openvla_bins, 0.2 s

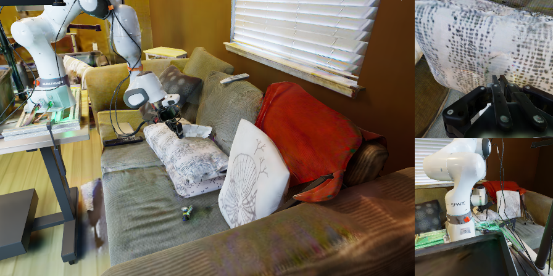R -133 -10 1307, 42 79 44, -56 -16 81, 9. Camera 424, 0 -87 -48

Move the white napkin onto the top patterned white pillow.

128 128 128 128 128 128 0
